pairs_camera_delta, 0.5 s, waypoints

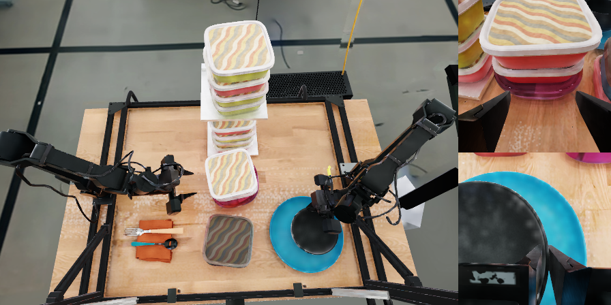R 276 191 887, -55 38 74, -2 -89 45, 5. L -125 104 866, 84 2 54, 21 91 -35, 65. Camera 968, 0 -38 -92

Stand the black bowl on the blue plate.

R: position x=+1 y=+1 z=+3 rotation rx=+0.2 ry=+0.1 rz=-0.2 grip=-5 | L: position x=+0 y=+0 z=+0 rotation rx=+0.0 ry=+0.0 rz=-0.1 grip=+1
